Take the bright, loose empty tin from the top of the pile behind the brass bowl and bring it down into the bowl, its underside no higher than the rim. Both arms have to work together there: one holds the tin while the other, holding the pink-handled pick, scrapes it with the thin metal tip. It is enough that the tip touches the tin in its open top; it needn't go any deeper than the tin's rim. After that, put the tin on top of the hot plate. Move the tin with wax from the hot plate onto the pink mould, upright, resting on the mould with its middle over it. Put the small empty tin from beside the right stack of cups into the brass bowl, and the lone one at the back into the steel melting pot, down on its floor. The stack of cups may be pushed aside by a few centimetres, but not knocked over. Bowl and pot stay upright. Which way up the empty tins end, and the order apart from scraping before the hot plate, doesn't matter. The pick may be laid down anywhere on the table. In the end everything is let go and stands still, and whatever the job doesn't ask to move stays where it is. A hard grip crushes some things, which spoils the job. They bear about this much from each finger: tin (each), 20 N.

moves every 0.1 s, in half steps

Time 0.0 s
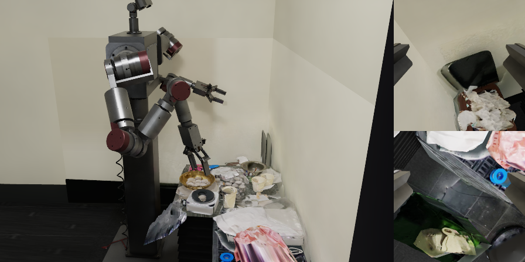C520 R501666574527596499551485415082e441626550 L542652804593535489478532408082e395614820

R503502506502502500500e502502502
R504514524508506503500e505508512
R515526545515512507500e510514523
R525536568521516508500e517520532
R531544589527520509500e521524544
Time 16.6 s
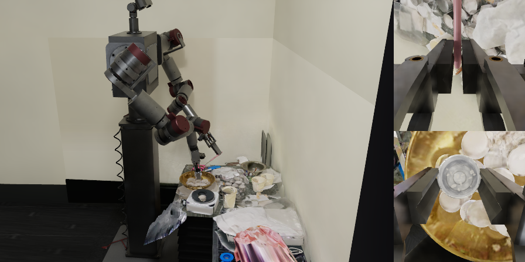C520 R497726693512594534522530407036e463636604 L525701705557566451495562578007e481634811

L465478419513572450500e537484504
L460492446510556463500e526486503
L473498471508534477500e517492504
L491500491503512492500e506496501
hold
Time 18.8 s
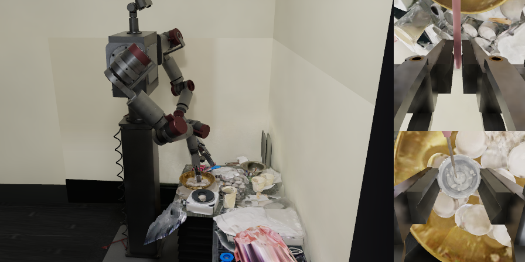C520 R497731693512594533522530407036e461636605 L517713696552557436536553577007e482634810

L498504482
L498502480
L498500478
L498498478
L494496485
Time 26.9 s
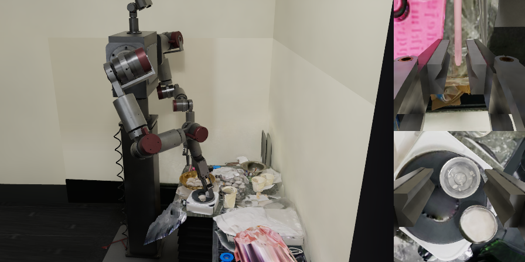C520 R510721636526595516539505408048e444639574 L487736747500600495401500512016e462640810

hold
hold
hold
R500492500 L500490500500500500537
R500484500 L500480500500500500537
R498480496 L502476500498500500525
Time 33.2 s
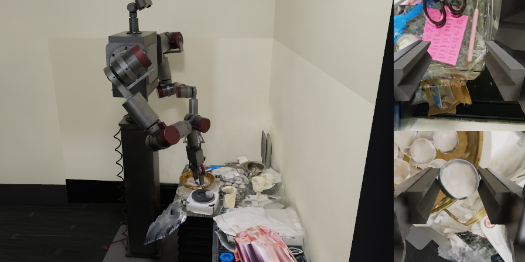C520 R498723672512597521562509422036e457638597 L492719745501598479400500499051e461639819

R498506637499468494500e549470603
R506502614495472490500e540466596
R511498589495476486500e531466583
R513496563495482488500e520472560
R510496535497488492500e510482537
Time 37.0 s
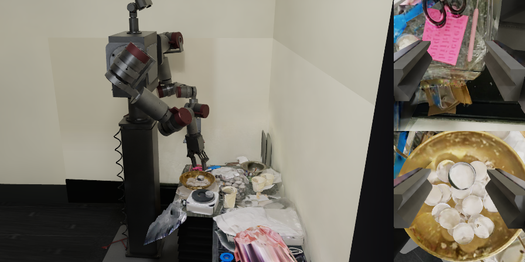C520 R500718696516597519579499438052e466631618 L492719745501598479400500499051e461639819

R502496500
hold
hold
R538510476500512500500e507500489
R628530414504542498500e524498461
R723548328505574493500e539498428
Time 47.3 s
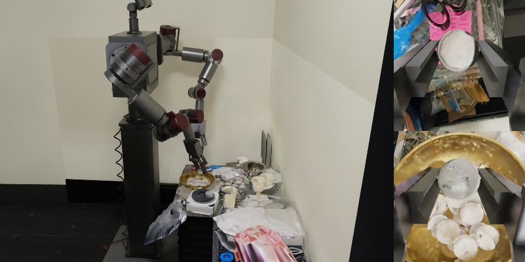C520 R501722696525593525571499430035e461635612 L496721745494598479403500524037e525586800

R485498510
hold
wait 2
R500506500 L502510500
R502512500 L502520498
R500516500 L502526498
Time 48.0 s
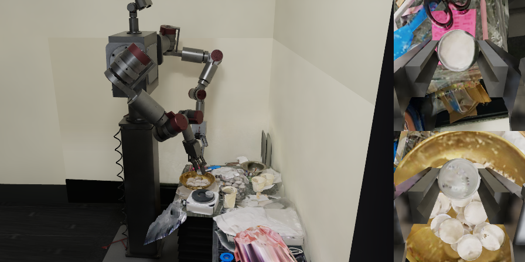C520 R501723696525593525571499430035e460635612 L497723745495598479403500523037e524588800

R498518500 L498526500
R498518500 L500526500
R500516500 L500526500
R500514500 L498526498
R498514500e483504506 L498526498
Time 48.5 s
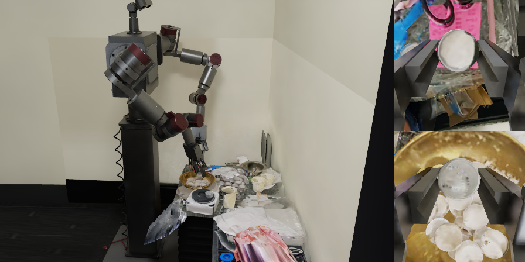C520 R501727695526593525571499430035e460635613 L498730745495598479403500523037e522592799

R498516502e483504508 L498526500
R496516502 L498524500
R498512500 L496522500
R500510500 L496524500
R500508500 L496516500
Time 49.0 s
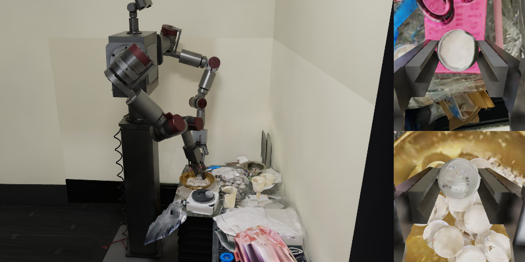C520 R501730696526593525571499430035e457636614 L498736745495598479403500523037e520597798

R500504502 L496508500
R498502500500500500519 L500502498498500500514
R498500500500500500519 L498502500500500500512
R500500500500500500513 L498502502500500500509
hold
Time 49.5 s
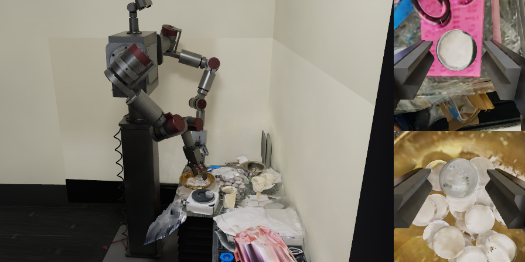C520 R501731696525594525571499430052e457636614 L497736745495597478403500523047e520598798

hold
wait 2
R500492500 L500490500
R500484500 L500478500
R500482500 L502474500500500500506
R502484500 L504474500500500498506
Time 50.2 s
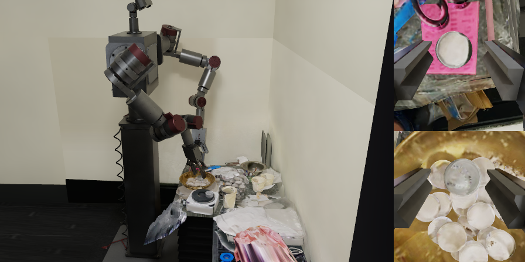C520 R500729696525594525572499430052e458636613 L497733745494597478403500524051e521595799

R502484500 L504474500
R502482498 L504474500
R502482500 L504474498
R502482500 L504474498
R500482500 L504474500
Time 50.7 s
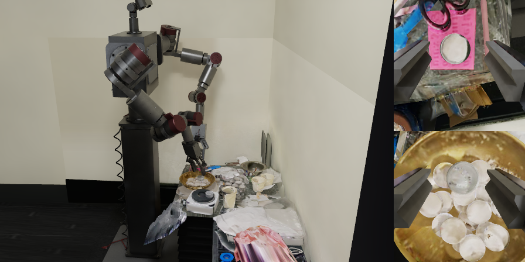C520 R500724696525594525572499430052e458636613 L497726745495597478403500524052e523590800

R500482500 L504474500
R502484498 L504476500
R502484498 L504476500
R502490500 L504484500
L504494500
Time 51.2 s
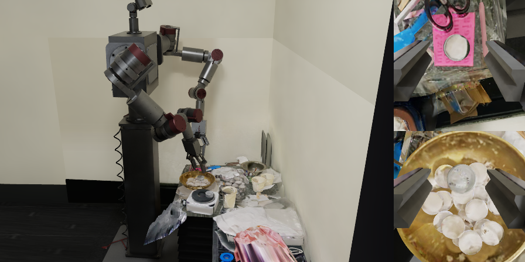C520 R500721696525594525572499430052e459636612 L497721745495597478403500524052e525586800

hold
hold
hold
R500490500500500500461
R500480500500500500461
R500476500500500500473
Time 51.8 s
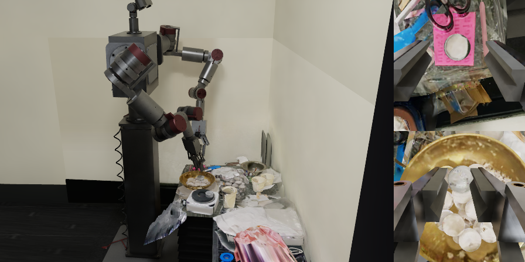C520 R500718696525594524572499430018e459635612 L497721745495597478403500524052e525586800

R502476500500500500492
R502486500
R500496500
hold
hold
R516508482494498501500e506498499
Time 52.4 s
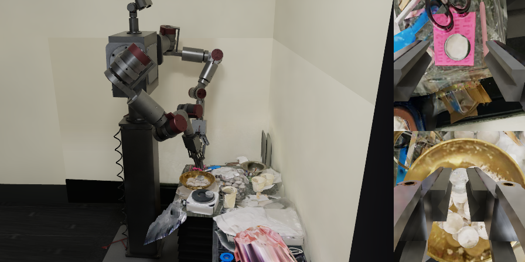C520 R500716695525594524572499431014e461635612 L497721745495597478403500524052e525586800

R551528434480496502500e522490500
R582546381466496506500e542480498
R594546345461496510500e554472498
R584534340461496516500e554468498
R559518367472496517500e546470501
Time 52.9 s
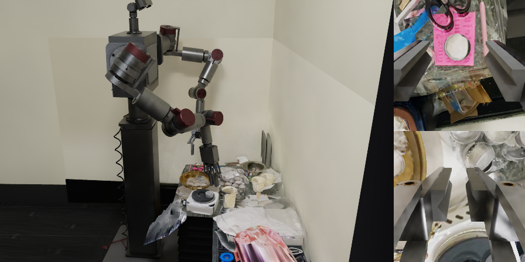C520 R519726662515599496577485438014e470630612 L497721745495597478403500524053e525586800

R534504418483498512500e530480499
R515500468494502505500e514490501
R504498496
R500500500
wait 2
R502516502e499498508
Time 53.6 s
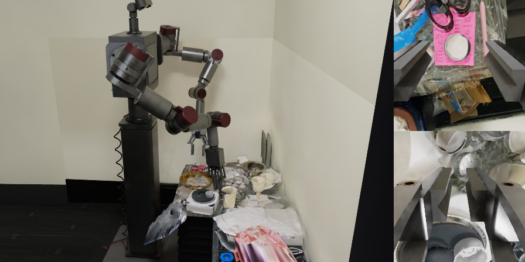C520 R522727654511599491577485438014e474627613 L497721745495597478403500524053e525586800

R504546502e494496523
R502552502e495496527
R500524504e497496514
R500504504
hold
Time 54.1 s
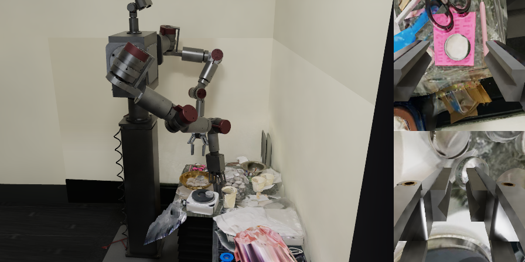C520 R523734655511599491577486438014e473627616 L497721745495597478403500524053e524586800

hold
hold
L507502471498496498500e496506484
L520506399488484497500e485526457
L519500317476470497500e471548431
L503486280470460501500e457562418
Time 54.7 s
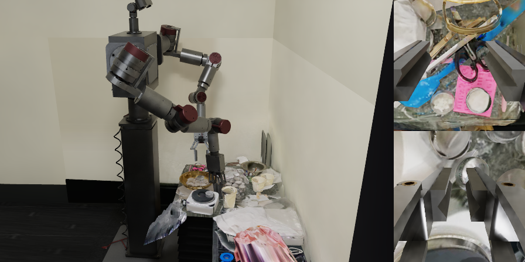C520 R523734655511599491577486438014e473627616 L503720719502594466400505506053e521591792

L480474291471460507500e452558425
L473478360481474508500e462542448
L478492446492492505500e484518480
L491500489
hold
